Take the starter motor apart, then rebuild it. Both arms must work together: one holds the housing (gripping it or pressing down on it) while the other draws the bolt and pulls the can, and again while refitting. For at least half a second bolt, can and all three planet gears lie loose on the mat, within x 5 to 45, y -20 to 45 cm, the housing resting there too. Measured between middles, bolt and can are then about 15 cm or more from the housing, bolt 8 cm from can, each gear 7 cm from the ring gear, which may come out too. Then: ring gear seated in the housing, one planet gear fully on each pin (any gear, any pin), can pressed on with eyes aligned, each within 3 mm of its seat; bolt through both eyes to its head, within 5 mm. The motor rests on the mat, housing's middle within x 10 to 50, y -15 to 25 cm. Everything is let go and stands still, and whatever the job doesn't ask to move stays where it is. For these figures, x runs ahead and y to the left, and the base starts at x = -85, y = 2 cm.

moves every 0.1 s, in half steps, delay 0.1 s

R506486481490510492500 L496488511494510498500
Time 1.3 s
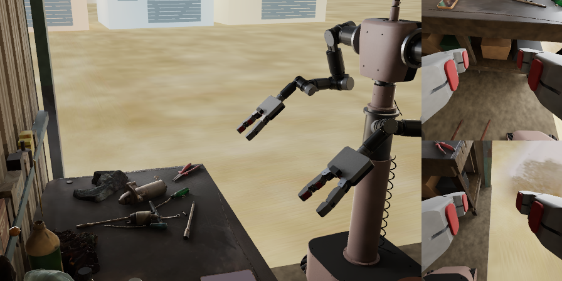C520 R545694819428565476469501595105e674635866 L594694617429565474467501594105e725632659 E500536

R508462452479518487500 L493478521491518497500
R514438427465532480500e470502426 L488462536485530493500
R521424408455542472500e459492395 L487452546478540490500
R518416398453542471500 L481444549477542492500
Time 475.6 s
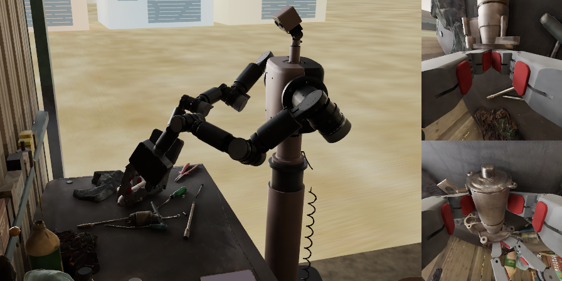C520 R430706668460585465581515444035e516619746 L419696639448580529569559458011e525626583 E500536

R502496496498496498490 L505504508
R500498496498496498490e492484503 L504502506
R500498498498496498490 L504502506
R502498500498496498490 L504502506
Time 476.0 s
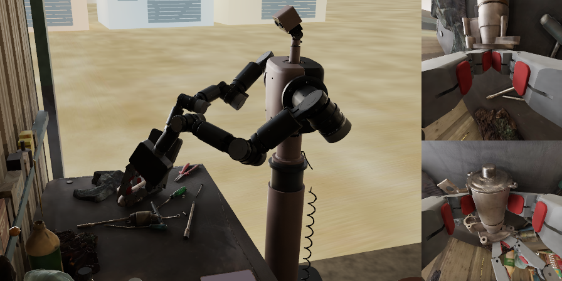C520 R430706668462585463583513445036e514617747 L419696639448580529569560459011e525626583 E500536

R502496496498496498490 L504502506
R500498496 L504502506
R500500500500500500490 L504502502 B500500500
R500500500 L502502504
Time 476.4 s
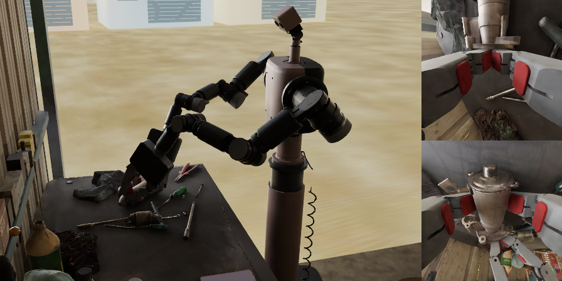C520 R431705668465585461585512448035e514615747 L420696640449580530569559458011e526626583 E500536

R491498487 L502502504
R493498493
R481482464494500501490
R469476457492500503490
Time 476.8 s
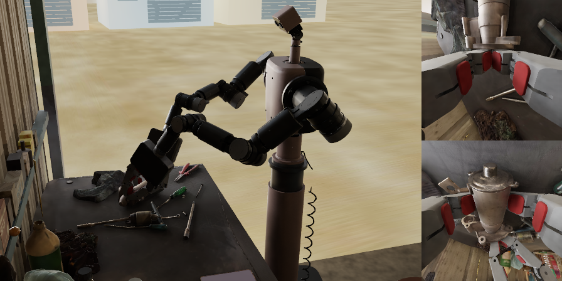C520 R431705669465586462585512449035e514615747 L420696640449580530569559458011e526626583 E500536

R470474453490502501490 L500508504
R464476449490502501490 L500512504
R456468444490502503490 L500516502
R453466438488502503490 L500516500
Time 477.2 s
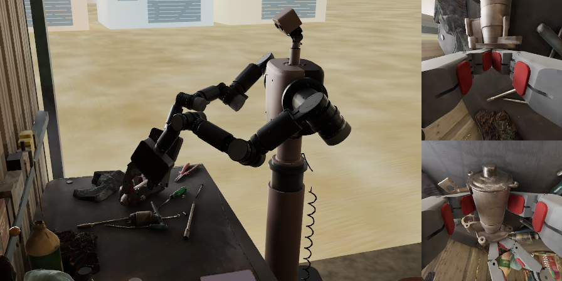C520 R432705670465586463585513450035e514619749 L420695641449580531569559458011e525627583 E500536

R442458423488502503490 L500512502
R434472420488502501490 L498514502
R420468401486502501490 L500516502
R407470384486502501490 L500516500
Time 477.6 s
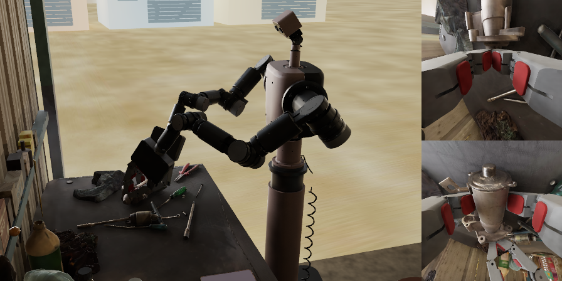C520 R434705673464586464585515450036e514627752 L421694642449580531568560458011e525628583 E500536

R407476390488502499490 L500516500
R404478372484502499490e512336405 L502506500e508482499
R401478374486502501490e511336403 Le508478499
R399474370486504501490e511332401 Le510482505
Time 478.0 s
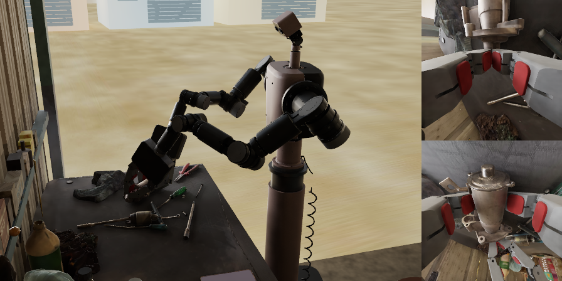C520 R436705679465587465586515450035e515630755 L421696643450580532568560458011e524629583 E500535

R397476346482504501490e510320390 Le509484509
R389472327480504502490e507304382 L496512502e513492513
R384470316478504502490e505294378 L498516502e515494513
R377466300476504502490e504280372 L500514500e517490513
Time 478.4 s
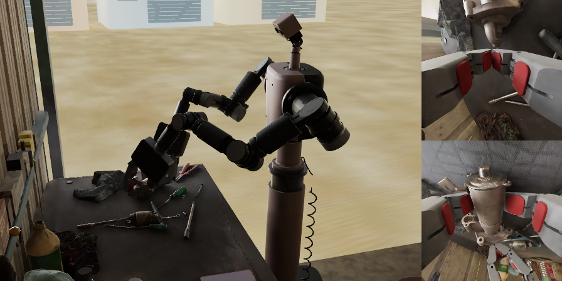C520 R439705686465588468586517452033e516636758 L421694644449580532568560458011e523628582 E500535

R374466284474504500490e498262365 L500512500e519488515
R368466285474506500490e498258365 L500516502e519490517
R363464273472508498490e494248363 L500516502e521488518
R364460275470510500490e496246363 L500514500e521484518
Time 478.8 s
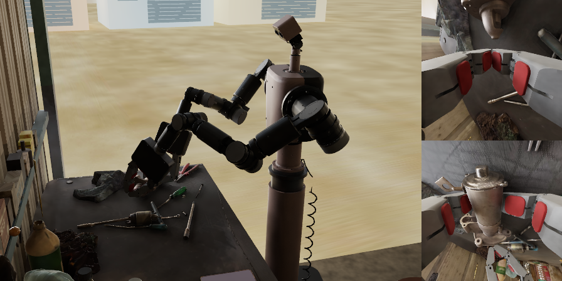C520 R441705690465588469587519454029e517640759 L421695643449580532568560458011e523629581 E500535

R359454254468510498481e495230357 L500514498e523482520
R362452257468512498482e495230359 L502510506e518468505
R362444238466510497482e493222355 L496512496e523476518
R359432232464510499484e492218353 L504500504e518460505
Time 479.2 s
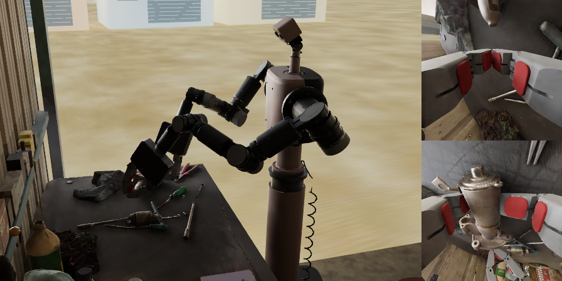C520 R442706693465589471587520454019e517643760 L420697642449580531568560458011e524631582 E500535

R350442223464510497493e490212349 L500486500e513458509
R348432211462508501500e488218347 L500486500e515464513
R330430192458510503500e485210340 L500482502e513462511
R313430178456514504500e481204332 L500480502e511462511
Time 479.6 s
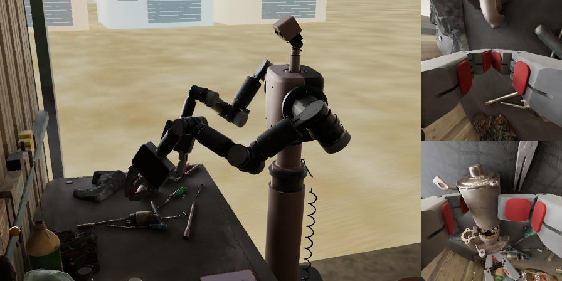C520 R448707701468591475588519456012e518645762 L421698642449580532568560458011e524631581 E500536

R309432174456512505496e481206334 L500484500e513466509
R291426153449516506496e478200324 L500482500e511466509
R288426145449516508496e475202324 L500482500e511468509
R275428136445518508496e474200317 L500484500e510468507
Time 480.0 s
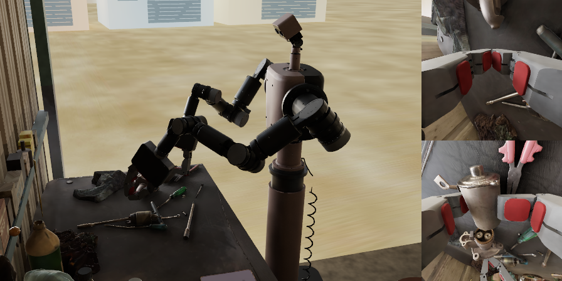C520 R450707704469592477588518455011e519643762 L421698643450580532568560458011e524630582 E500536

R339446188457508507496e476238358 L500494498e512478505
R392472270470506504496e491308399 Le508488499
R413474374482512503496e503364432 L500504496e512492505
R410458370480510504497e504352432 L502500500e511482507
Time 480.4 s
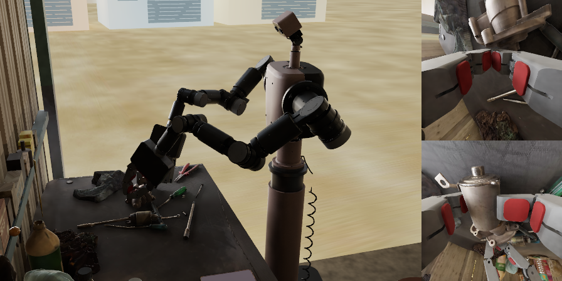C520 R435705674468588464587513452010e515626749 L420695641449580531568560458011e524629582 E500536

R421444428490510505500e510382453 L496504498e515482511
R427434406488508503500e508358442 L507492517e515472515
R426436396486510503500e509350438 L502512504e519486517
R443434396486508501500e514356439 L500512500e523484518
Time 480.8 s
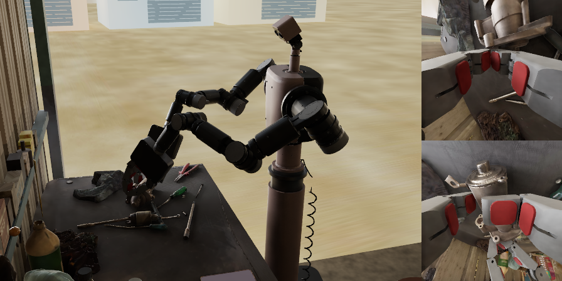C520 R431703674464586463587516453000e514625749 L420694643449580532568560458011e522628581 E500536

R462470377481514489500e513342429 L498520498e525488520
R469484366481514487500e513334423 L500520498e527486520 B501499505
R475496360481512483500e513326421 L500520500e527488522 B501499506
R489496367481512481500e517330421 L500516500e528482524 B501499506
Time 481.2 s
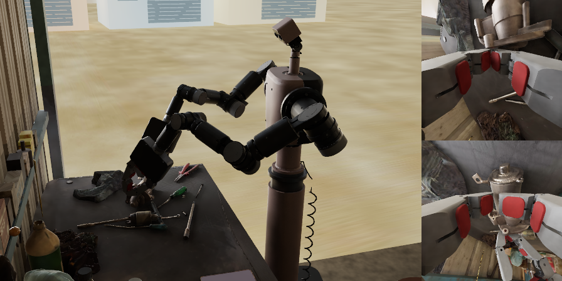C520 R426696679458583464585523453000e514628752 L419694643449580531568560457011e521629581 E500536

R495502363481512479500e517326421 L502514502e525472514 B501499507
R492504361481512479500e517322421 L500512502e522466508 B501499507
R476490430489518485500e520366443 L505512508e521464509 B501500505
R482496417487516483500e520360439 L502506500e522462508 B501500507
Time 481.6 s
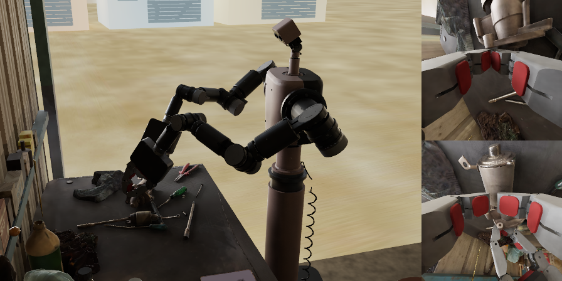C520 R428695672460583461587520454000e513625749 L419695643449580531568560458011e522631582 E500535

R489502407487516481500e521352433 Le519460507
R489502411489516481500e521354431 Le519460507
R479488458495516490500e521404455 L502504500e522462508
R484494499505506492500e511470489 L502504498e521466510
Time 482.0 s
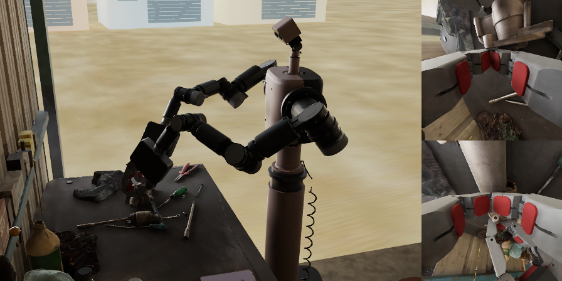C520 R428695662463582458586514450000e514611743 L419695643448580532568561458011e522631582 E500535

R482498497502508494500e511476489 Le519466509
R490500503507500492500 Le519466509
R496500498505498492500 Le523470516
R496502498505498492500 Le523472518
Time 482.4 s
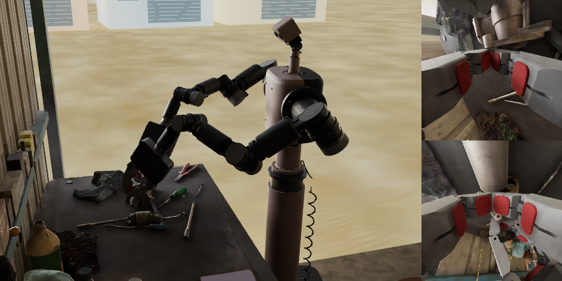C520 R426695662461582458584513447000e515608741 L420695643448580532568561458011e523630581 E500535

R496502498505498492500 Le523472518
R496500498505498492500 Le523472518
R496500498505498492500 Le523472518
R496500498505498492500 Le523472518
R496500498505498492500 Le523472518
R496500498505498492500 Le523470518
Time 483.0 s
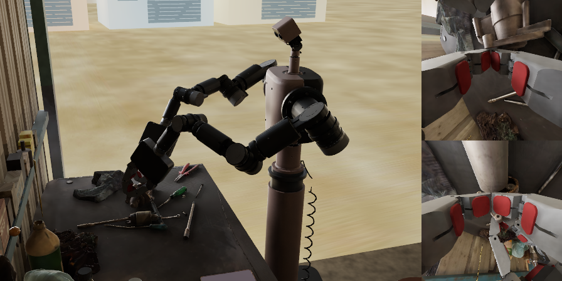C520 R426695662461582458584513448000e515608741 L420695643448579532568561458011e523630581 E500535

R496500498505498492500 Le523470516
R496500498505498492500 Le523470516
R496500498505498492500 Le523470518
R496500498505498492500 Le523472518
R496500498505498492500 Le523470518
R496500498505498492500 Le521470518
R496500498505498492500 Le523470518
R496500498505498492500 Le523470518
R496500498505498492500 Le523470518
R496500498505498492500 Le523470518
R496500498505498492500 Le523470518
R496500498505498492500 Le521470518
R496500498505498492500 Le521470518
R496500498505498492500 Le521470518
R496500498505498492500 Le521470518
R496500498505498492500 Le523470518
R496500498505498492500 Le523470518
R496500498505498492500 Le521470518
R496500498505498492500 Le521470518
R496500498505498492500 Le523470518
R496500496505498492500 Le523470518
R496500498505498492500 Le521470518
R496500498505498492500 Le523470518
R496500498505498492500 Le523470518
R496500498505498492500 Le521470518
R496500498505498492500 Le521470518
R496500498505498492500 Le523470518
R496500498505498492500 Le523470518
R496500498505498492500 Le521470518
R496500498505498492500 Le521470518
R496500498505498492500 Le523470518
R496500498505498492500 Le523470518
R496500498505498492500 Le521470518
R496500498505498492500 Le521470518
R496500498505498492500 Le521470518
R496500498505498492500 Le523470518
R496500498505498492500 Le523470518
R496500498505498492500 Le521470518
R496500498505498492500 Le523470518
R496500498505498492500 Le523470518
R496500498505498492500 Le521470518
R496500498505498492500 Le523470518
R496500498505498492500 Le523470518
R496500498505498492500 Le523470518
R496500498505498492500 Le523470518
R500500500500500500500
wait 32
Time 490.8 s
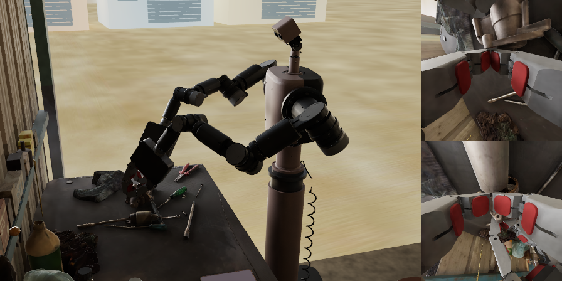C520 R426695662461582458584513447000e515608741 L420695643448580532568561458011e523630581 E500535

hold
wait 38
R502490500
R504482502
R504478504
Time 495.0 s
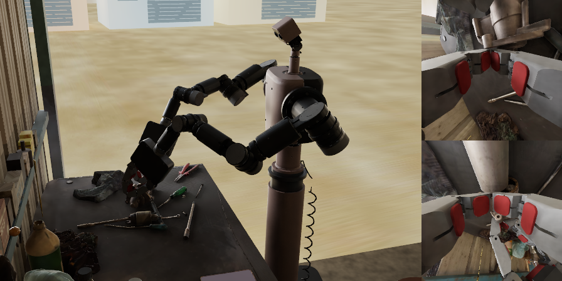C520 R427694662462583459584513447000e515608741 L420695643448580532568561458011e523630581 E500535

R504478504e475542540
R506480504e470550548
R507484509
R507482511500500500514
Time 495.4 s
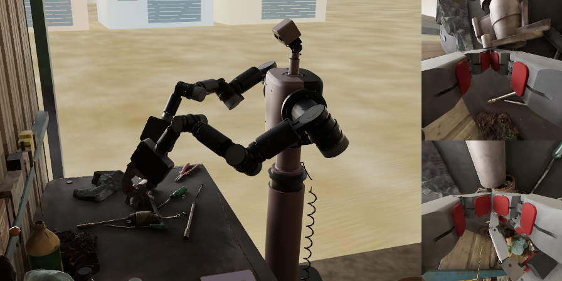C520 R428689663461582458584513447000e511613747 L420695642448579532568561458011e523631581 E500535

R509484513500500500509
R512486521500500500509
R516484525500500500514
R518484526500500500513
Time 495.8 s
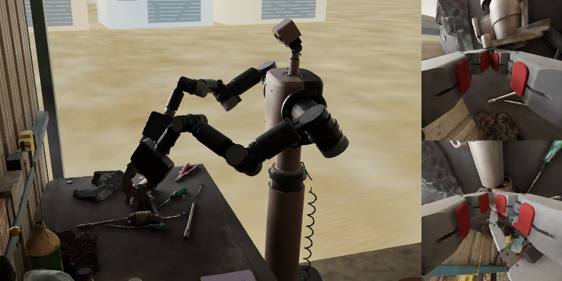C520 R431684666462582458584512447016e509616753 L420695642448579532568561458011e523631581 E500535

R520486530500500500514
R519492534498498498522
R517498538496496494524e497526532
R517500543495496492525e499524534
